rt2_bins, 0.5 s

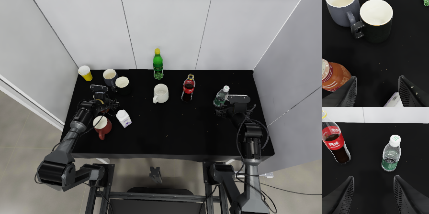R 247 -317 286, 79 0 -62, 0 -100 -1, 45. L 344 245 175, 61 -11 -78, -14 -99 4, 48. Camera -120 -35 977, 47 2 -88, -1 -100 -2

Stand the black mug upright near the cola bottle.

0 128 128 128 128 128 128 137 184 109 122 126 142 129 131
